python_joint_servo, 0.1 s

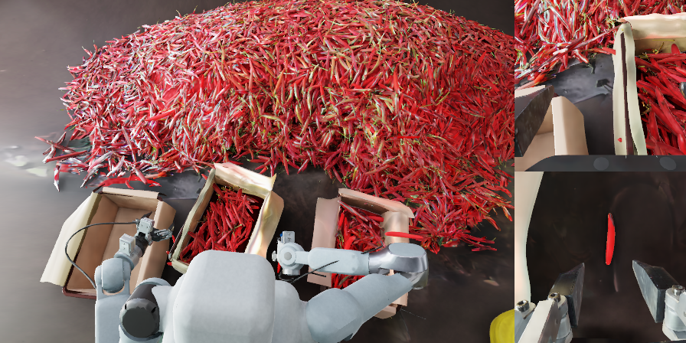R joints -5 36 -81 127 123 -3 65, 228 -146 201, 12 3 -99, 6 -100 -3, 43. L joints 115 -76 -73 -136 -20 34 38, 304 337 393, 80 -19 -57, -23 -97 0, 101. Camera 33 -37 1537, 40 3 -92, 10 -99 2
right.servo_j([-0.084, 0.632, -1.411, 2.222, 2.152, -0.044, 1.141])
right.gripper.move(0.043)
left.servo_j([2.014, -1.332, -1.278, -2.377, -0.351, 0.585, 0.656])
left.gripper.move(0.101)

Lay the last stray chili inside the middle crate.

right.servo_j([-0.180, 0.700, -1.436, 2.057, 2.127, 0.021, 1.061])
right.gripper.move(0.044)
